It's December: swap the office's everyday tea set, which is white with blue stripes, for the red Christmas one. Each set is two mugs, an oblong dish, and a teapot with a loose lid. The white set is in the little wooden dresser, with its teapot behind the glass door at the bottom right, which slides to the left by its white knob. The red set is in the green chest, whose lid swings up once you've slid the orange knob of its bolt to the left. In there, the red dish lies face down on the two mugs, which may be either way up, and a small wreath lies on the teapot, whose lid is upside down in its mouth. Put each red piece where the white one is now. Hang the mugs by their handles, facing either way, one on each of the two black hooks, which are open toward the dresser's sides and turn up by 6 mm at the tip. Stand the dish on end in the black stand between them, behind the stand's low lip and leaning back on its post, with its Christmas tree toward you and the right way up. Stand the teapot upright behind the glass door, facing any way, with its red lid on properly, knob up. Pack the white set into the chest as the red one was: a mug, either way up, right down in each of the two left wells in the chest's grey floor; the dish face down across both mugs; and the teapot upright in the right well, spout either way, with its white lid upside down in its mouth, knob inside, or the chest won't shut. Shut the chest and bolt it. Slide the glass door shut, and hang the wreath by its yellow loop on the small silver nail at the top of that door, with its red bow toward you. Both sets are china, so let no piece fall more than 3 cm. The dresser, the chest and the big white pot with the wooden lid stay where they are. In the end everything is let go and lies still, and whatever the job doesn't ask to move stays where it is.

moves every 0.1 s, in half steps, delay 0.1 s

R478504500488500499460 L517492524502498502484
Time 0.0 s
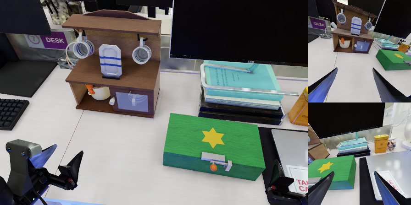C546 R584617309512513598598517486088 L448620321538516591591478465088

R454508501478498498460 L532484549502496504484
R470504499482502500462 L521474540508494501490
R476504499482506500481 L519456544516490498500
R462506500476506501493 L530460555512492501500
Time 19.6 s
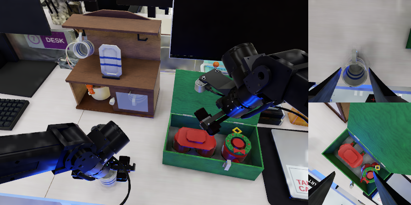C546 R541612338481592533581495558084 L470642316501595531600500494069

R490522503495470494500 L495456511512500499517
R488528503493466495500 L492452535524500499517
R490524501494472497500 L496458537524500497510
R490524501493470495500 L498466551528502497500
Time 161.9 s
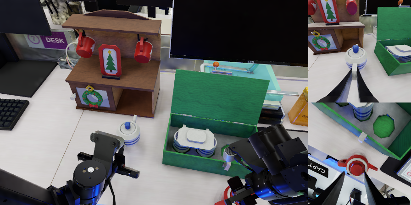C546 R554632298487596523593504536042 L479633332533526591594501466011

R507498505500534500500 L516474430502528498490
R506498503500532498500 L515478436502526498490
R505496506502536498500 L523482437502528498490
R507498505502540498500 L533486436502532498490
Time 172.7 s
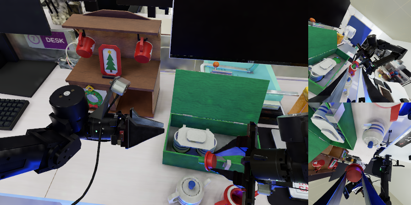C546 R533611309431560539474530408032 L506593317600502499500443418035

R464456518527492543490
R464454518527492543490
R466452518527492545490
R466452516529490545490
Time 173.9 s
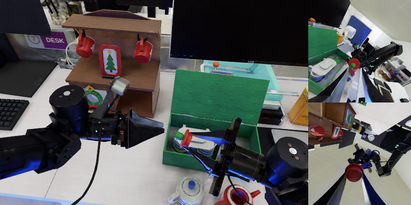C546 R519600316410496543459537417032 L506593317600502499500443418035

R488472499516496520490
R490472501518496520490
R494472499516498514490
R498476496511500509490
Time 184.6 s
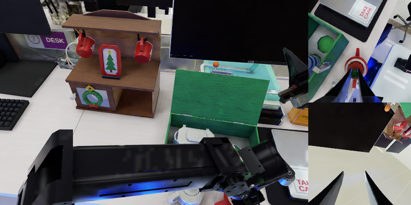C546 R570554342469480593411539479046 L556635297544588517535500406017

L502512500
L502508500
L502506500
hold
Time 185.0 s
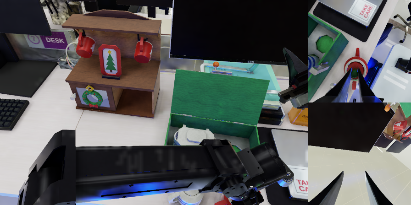C546 R570554342469480593411539479046 L556636297544588517535500406017

hold
hold
hold
hold
L500500500500502500515
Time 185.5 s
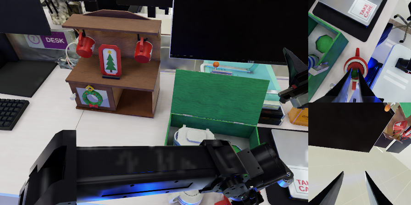C546 R570554342469480593411539479046 L556636297544588517535500406017

L500500500500502500515
L500500500500500500512
hold
hold
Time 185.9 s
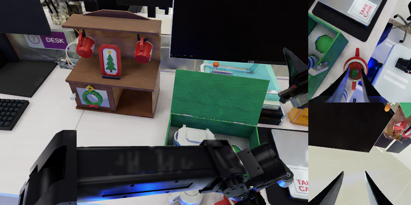C546 R570554342469480593411539479046 L556636297544588517535500406030

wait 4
L500478500
L498456500
L476446505
L455448507
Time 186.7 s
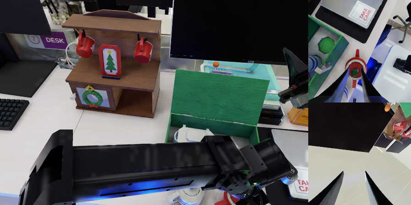C546 R570554342469480593411539479046 L556632297544588517535500406031

L435462511
L425482512
L437492511
L447498512
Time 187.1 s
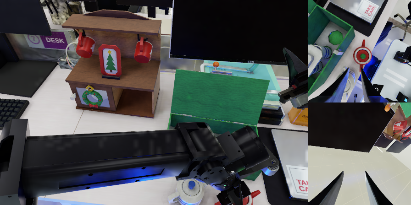C546 R570554342469480593411539479046 L544627300543589517536500407031

L451504509
L455506509
L465504508
L480498504
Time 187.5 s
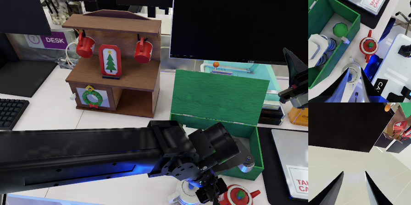C546 R570554342469480593411539479046 L534628302543589517536500407031

L484498504
L482500502
L480500502
L484500502
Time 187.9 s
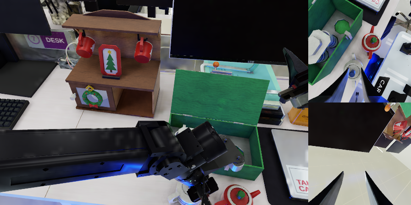C546 R570554342469480593411539479046 L530629302543589517536500407031

L486498502
L486500502
L486500504
L490498503
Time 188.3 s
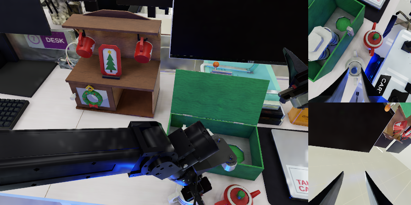C546 R570554342469480593411539479046 L527630303543589517536500407031

L494496501
L498496498
L500496498
L500496498
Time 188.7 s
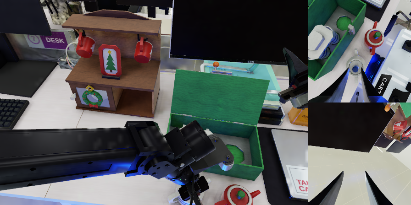C546 R570554342469480593411539479046 L526630303544588517536500407031

L500496498
hold
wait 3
L500512502
L500522502
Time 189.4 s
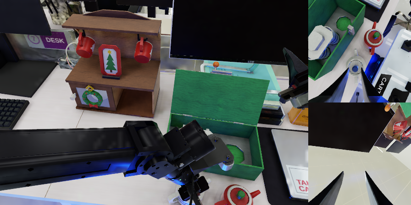C546 R570554342469480593411539479046 L526630303544588517535500406031

L500524502
L502516502
L502516502
L502518502
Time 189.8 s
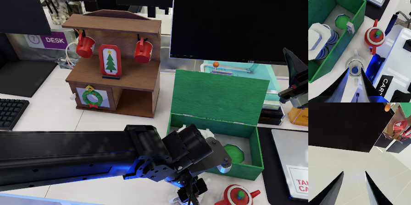C546 R570554342469480593411539479046 L526632303545588517535500406031

L500522502
L500522500
L500520500
L502514500
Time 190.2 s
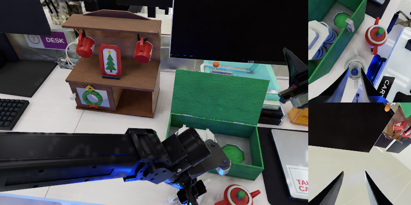C546 R570554342469480593411539479046 L526635303545588517535500406031

L502508500
L500506500
L500506500
L500506500
L500504500
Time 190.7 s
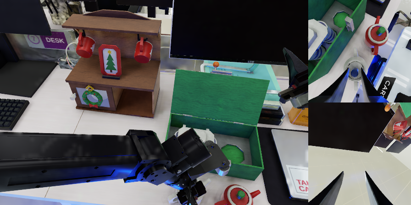C546 R570554342469480593411539479046 L526636303545588517535500406031

hold
L500500500500502500477
L500500500500502500477
L500500500500500500488
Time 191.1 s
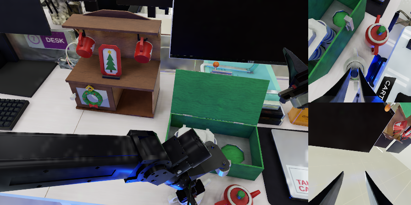C546 R570554342469480593411539479046 L526637303544588516535500406019

L500500500500500500492
L500500502500500500492
L500500500500500500492
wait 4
L500488502
L500476500
L500468500
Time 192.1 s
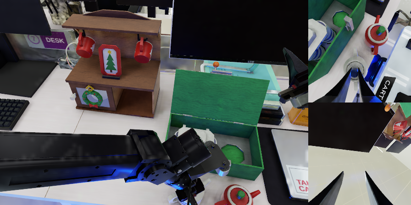C546 R570554342469480593411539479046 L526636303544588516535500406017

L498464498
L496444500500500496490
L494428503499500490490
L491434507493500477490
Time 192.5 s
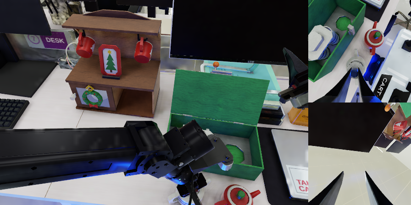C546 R570554342469480593411539479046 L526628304545588516535499406017

L487452509488500467490
L489464509488502461490
L493462509489502457490
L497456508489504455490
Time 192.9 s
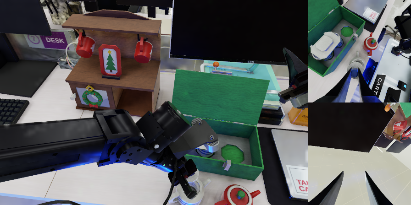C546 R570554342469480593411539479046 L523621306561578511535486407017

L497456510489502455490
L497456510487502455490
L495456509487502455490
R481518490498490498500 L495452509489504455490
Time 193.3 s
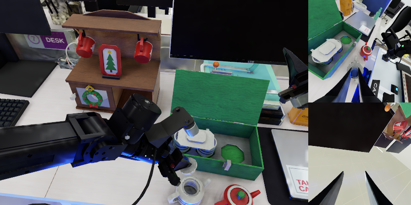C546 R570554342469480593411539479046 L521615309579561506530470409017

R461536478496478496500 L495452509489504455490
R444550468496470496500 L495456509491504459490
R440550466496468496500 L495458507492502463490
R446542470498472496500 L496462504492502469490
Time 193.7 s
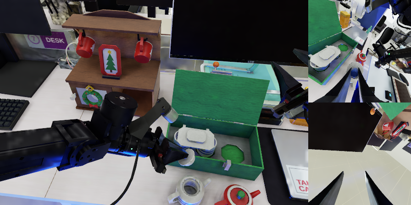C546 R563561338458483589415540467046 L520609311592540502521457412017

R448544470497472494500 L494462505492504469490
R446548468497470494500 L492464505492504467490
R448546468497472494500 L494466503494502468490
R446544468497472494500 L494468503495502470490
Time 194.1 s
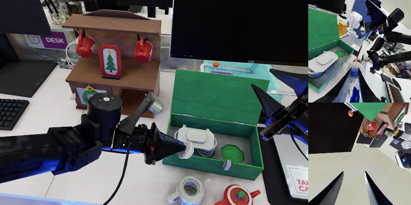C546 R554570332442487580423541451046 L518605313598522501512449415017

R446546466497470494500 L492466505492502469490
R450544467498472496500 L491468507493502471490
R448546468498472496500 L491466505492502469490
R446548466497472494500 L491464505494502468490
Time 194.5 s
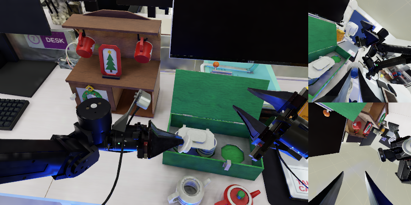C546 R544577326429490569434542438046 L517600314600505501503443418017

R450548467497472494500 L490466503495502470490
R452546469497474494500 L490468503495502474490
R455542471497474494500 L492474503496502478490
R461538472498478496500 L492480501496502482490
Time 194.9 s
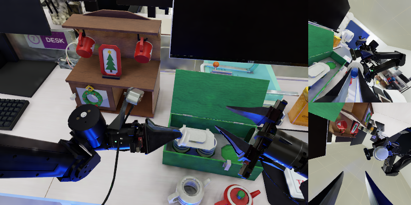C546 R535586320418494556447542427046 L515596316599489500493439421017

R467532477498482496500 L494484501498500484490
R480520486500488498500 L496488500499500490490
R485516488500490498500 L496490500
R485518488500490498500 L498494500
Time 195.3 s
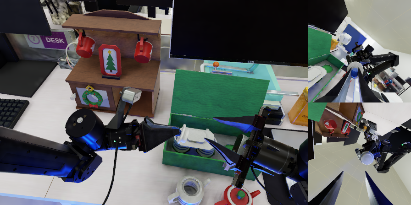C546 R529590317412495548455542421046 L515594316598481500488438422017

R482520486498490498500 L498496500
R485518488498492498500 L498496500
R487516489500492498500 L498496500
R487516489500492498500 L498496502
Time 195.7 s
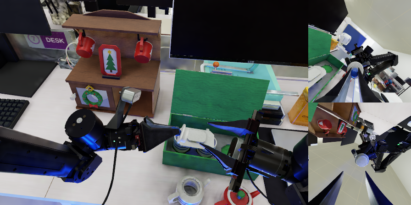C546 R527593315410496544459542419046 L515594316598481500488438422017

R487516489500492498500
R489514489498492498500
R493510493
R495508494
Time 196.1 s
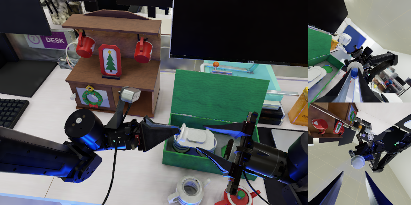C546 R525594314409497541462542418046 L514594316598481500488438422017

R498508496
R498508496
R498506496
R498506496
R500506498
R500504498
hold
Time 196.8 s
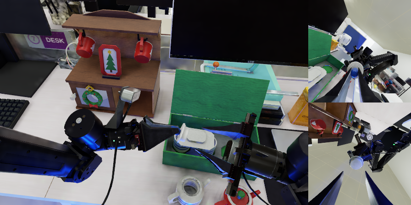C546 R525595313408498540463542417046 L514594316598481500488438422017

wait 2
R486500504
R477500509500500498500
R475498513
R483496512502504498500
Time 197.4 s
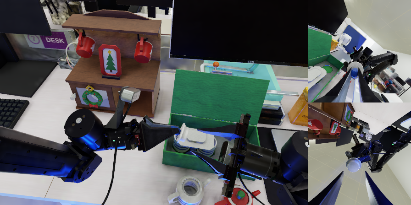C546 R522596313408499538465541416046 L514594316598481500488438422017

R487498509
R487496511
R487496511
R487496511
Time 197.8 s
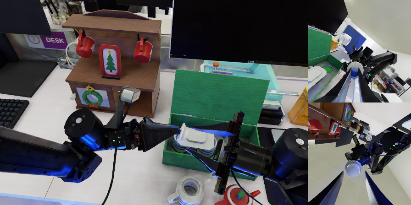C546 R519596315408500539465542416046 L514594316598481500488438422017

R485496510
R489494509
R495494507
R498492504
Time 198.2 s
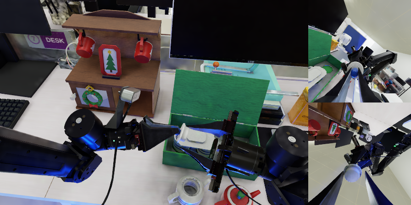C546 R516596316408500539465541416046 L514594316598481500488438422017

R500492504
R500492504
R500494504
R500496502
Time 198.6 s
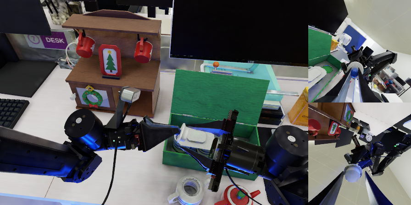C546 R516596316408500539464542416046 L514594316598481500488438422017

hold
hold
R500498500500500500474
R500498500500500500474
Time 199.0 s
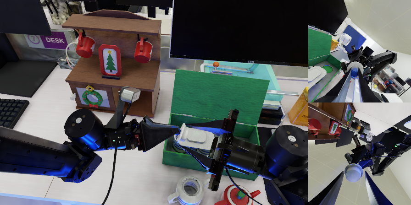C546 R516595316408499540464542417041 L514594316598481500488438422017

R500500500500500500485
R500500498498498500489
R500500498498498500489
R500500500500500500489
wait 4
L500500500500500500516
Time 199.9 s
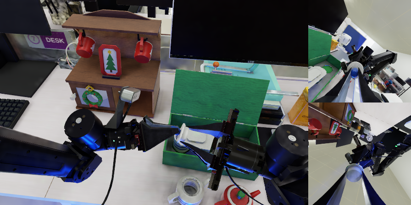C546 R516595316408499540464542417032 L514594316598481500488438422017

L500500500500500500516
L502500500500500500512
hold
hold
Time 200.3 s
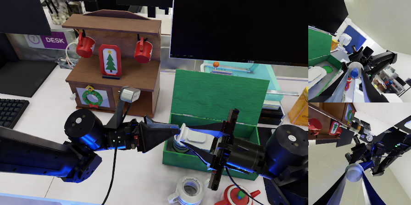C546 R516595316408499540464542417032 L514594316598480501488438422031

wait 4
R521502492 L480506500
R542502481498500498490 L460510500
R536508480493500489490 L446508518500494500500
R520518484488500481490 L443506534502488500500
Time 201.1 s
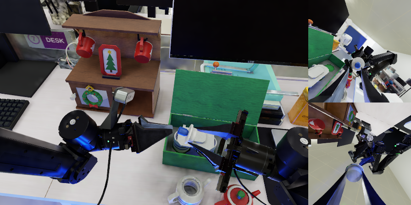C546 R521594315409500541463543418032 L510595318598481502490438422031

R511522491488500483490 L461504528500490500500
R506520495488502483490 L470502540500488500500
R500518496488502479490 L472502553498484500500
R500520496487504475490 L468502570498478500500
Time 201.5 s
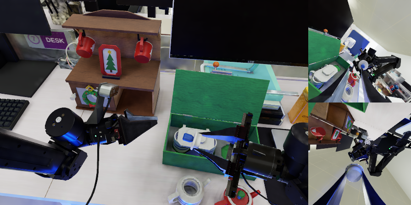C546 R523597313410512541467541415032 L502595325597480511496439421031

R502520496490504481490 L477504551498484500500
R502520496490504483490 L478506555498482500500
R500518496490502479490 L473504563498478502500
R500518496487502475490 L466504576498474500500
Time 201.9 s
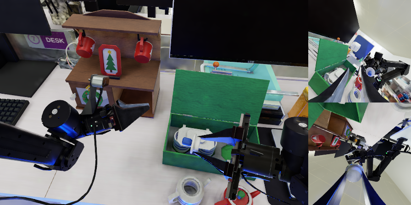C546 R523600312413526542470539413032 L498594336595480522505440420031

R501518494490502483490 L478506553498482500500
R503524494486504479490 L478506553496482500500
R501524494483504472490 L473504561498478500500
R501520494487504475490 L476506555498480500500
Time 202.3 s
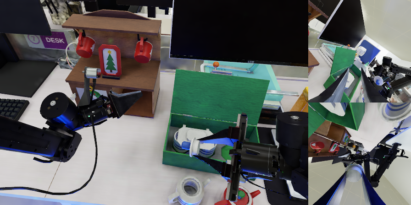C546 R523602312418539542473537411032 L493594347592480534516439422031

R503526492485504472490 L489506527498490500500
R503528492480506468490 L497504506
R505530491480506462490 L498504502
R507536489477508460490 L498504502
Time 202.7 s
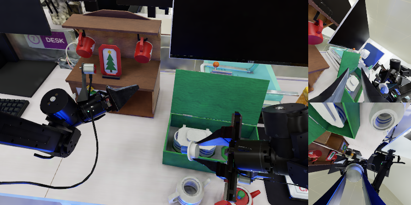C546 R523605311428557539477534409032 L491595352589480540521439423031

R507534487477508460490 L498504502
R507532487477508460490 L498504502
R509532487476508462490 L498504502
R511532487475508460490 L498504502
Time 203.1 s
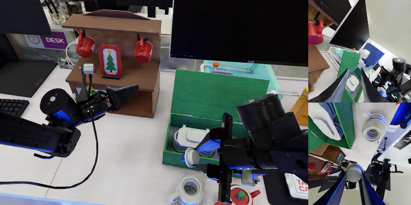C546 R523610310446577534481528406032 L491595352589480540521439423031

R511532487477508460490
R510530485477508460490
R512530485477510460490
R512530485477510460490
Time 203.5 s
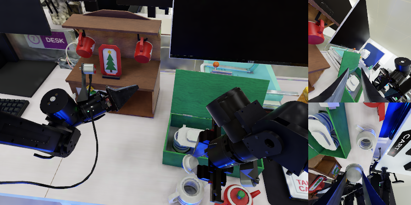C546 R523615308466591524484520403032 L491595352589480540521439424031

R514528484477510458490
R514526484477510458490
R516526482477510458490
R516526482477508458490
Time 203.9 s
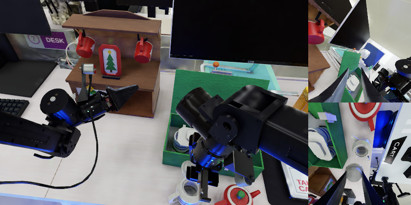C546 R524620307489598514483512402032 L491595352589480540521439424031

R518524482477508458490
R518520482480508462490
R518512484485506472490
R517510488490504481490
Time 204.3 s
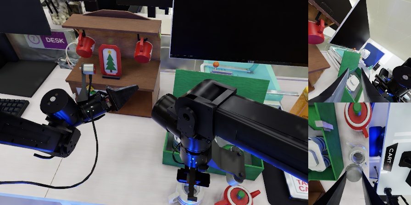C546 R524624305510599502481504402032 L491595352589480541521439424031

R515512490494504487490
R513514491494502487490
R513516491492502487490
R515512490493502489490
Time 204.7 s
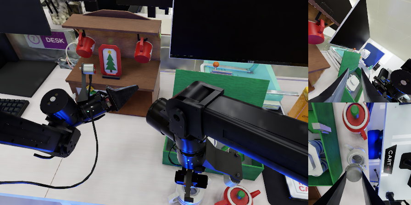C546 R524626305515599499480503402032 L491595352589480541521439424031

R513504491495502491490
R513500491497500492490
R513500492497500492490
R513500492497500492490
